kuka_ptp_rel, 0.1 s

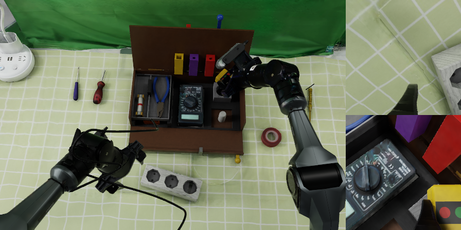R joints 11 133 -121 29 54 -52, 553 -103 117, 37 46 -81, 79 -62 1, 40. L joints -27 89 -60 -12 56 -69, 266 137 109, 7 -24 -97, 77 -60 20, 72. Camera 11 9 1027, 42 3 -91, 7 -100 0

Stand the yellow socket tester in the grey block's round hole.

R: PTP_REL {A1 -0.02, A2 0.09, A3 0.45, A4 0.21, A5 -0.48, A6 -0.40}
R: GRIP(28.4)
L: PTP_REL {A1 0.76, A2 -2.25, A3 1.33, A4 2.14, A5 -0.12, A6 2.81}
L: GRIP(72.4)
